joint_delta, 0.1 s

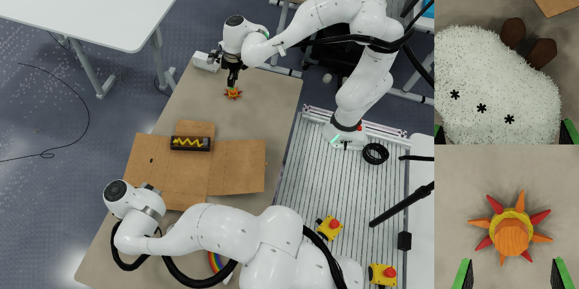R joints -40 9 43 -121 -6 125 7, 549 -384 81, 0 0 -100, 3 -100 0, 64. L joints -3 30 -2 -93 1 124 94, 677 360 22, 0 -1 -100, -99 12 0, 89. Camera 305 570 1169, 16 -48 -86, -95 -32 0

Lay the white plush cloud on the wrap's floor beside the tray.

R500500500500500500500501 L499505501495503510498501
